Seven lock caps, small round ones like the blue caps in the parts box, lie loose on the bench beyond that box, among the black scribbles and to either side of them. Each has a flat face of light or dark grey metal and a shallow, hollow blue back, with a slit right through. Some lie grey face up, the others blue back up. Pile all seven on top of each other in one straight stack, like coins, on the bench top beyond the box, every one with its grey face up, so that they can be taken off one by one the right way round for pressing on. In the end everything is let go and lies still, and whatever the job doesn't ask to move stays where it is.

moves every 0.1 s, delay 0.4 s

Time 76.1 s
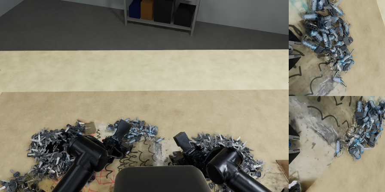C549 R536742366462576552581500558017e607676278 L485735376536577553582500443018e426687280

R501498499 L500500500500500500514
R501495499 L500500500500500500514
R501488501499500501500 L500496500500500500510
R501483502498501503500 L500492500
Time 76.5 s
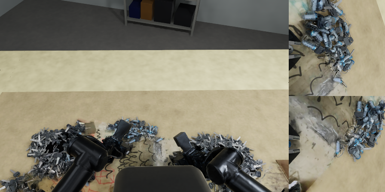C549 R536742366462576553581500558017e608676277 L485735376536577553582500443018e426687280

R500477504496501508500 L501484500502501497500
R499474504495501512500 L501478500504502495500
R498471506493502515500 L499471496508505491500
R496470505491502517500 L500465493511507487500
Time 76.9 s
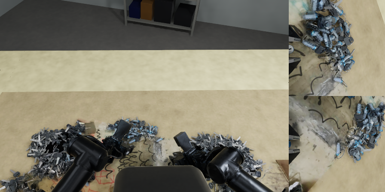C549 R536740364461577551581502558017e608676277 L485735376536577553582500443030e425686280

R495468505489503520500 L498462488513509484500
R493467506488503523500 L501459484515510481500
R490468506487503525500 L500458480517511480500
R487468505486504526500 L502459478517512479500
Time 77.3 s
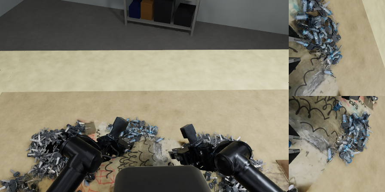C549 R533730364447573544579524556017e610674278 L486724375547568557579497439030e420686276

R485469505486504527500 L503461477517512478500
R483470504485503528500 L505462478517512477500
R482472503484503528500 L508468480516511479500
R481473503484503529500e477515503 L511470484515510480500
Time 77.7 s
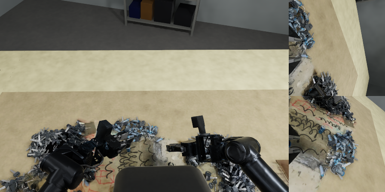C549 R529717364426558533566559546017e609674280 L488705369572536559566493425030e410684263

R480475502485503528500e475516501 L516478489513509482500
R479477501485504528500 L519486494512508483500
R480480500485503527500 L517495500509506488500
R480483499485502525500 L512501504505504492500
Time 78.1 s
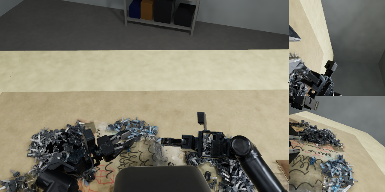C549 R521705365408531526537589527017e604677281 L491688361587497549548496413030e411686255

R481485499487502523500 L506501504502502496500
R482488498488502521500 L502500503
R485491497490502518500
R487493497492502515500
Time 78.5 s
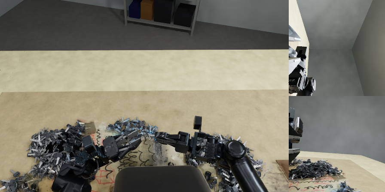C549 R513695365404499526500600506017e594683281 L497683358589472536538501408030e421691257

R491495498494501510500
R494497499496501507500
R498499500498501503500
hold
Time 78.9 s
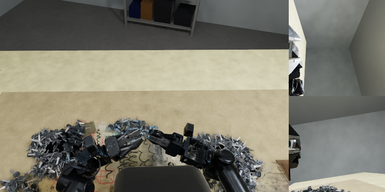C549 R506690364408476531472596491017e586687280 L498684359589470535537501407030e424692259

hold
hold
hold
hold
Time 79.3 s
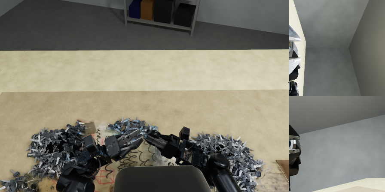C549 R504689363410470533465593487017e583689278 L498684359589470535537501407030e424692259

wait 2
L503502501
L507505503
L510506503
L511506504
L508504503
L506503501
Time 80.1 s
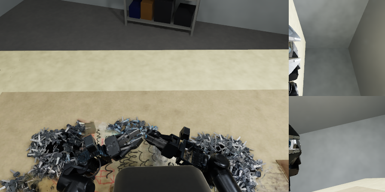C549 R504689363410470533464593487017e583689278 L499684359588469535537501407030e425692260

L503502500
L502501500e496498502
L501500499500500501482e494498502
L500501499500500501482
